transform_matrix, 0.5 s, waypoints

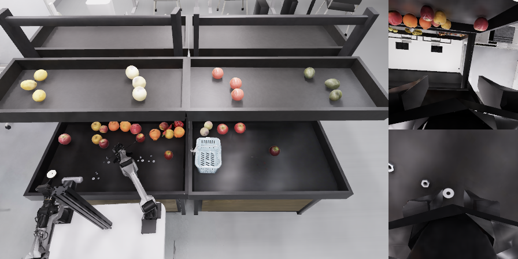R 435 -29 40, 6 6 -100, -53 85 2, 32. L 182 312 276, 99 8 -15, -9 99 -9, 86. Camera -445 -565 1627, 60 -2 -80, -4 -100 0
right matrix: -0.848 -0.527 0.060 0.435 -0.523 0.850 0.063 -0.029 -0.084 0.022 -0.996 0.040; gripper: 0.032
left matrix: -0.145 -0.092 0.985 0.182 -0.107 0.991 0.077 0.312 -0.984 -0.094 -0.154 0.276; gripper: 0.086

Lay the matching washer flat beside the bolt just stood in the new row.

right matrix: -0.857 -0.513 0.056 0.450 -0.511 0.858 0.045 -0.029 -0.071 0.010 -0.997 0.046; gripper: 0.033
left matrix: -0.145 -0.092 0.985 0.182 -0.107 0.991 0.076 0.312 -0.984 -0.094 -0.154 0.276
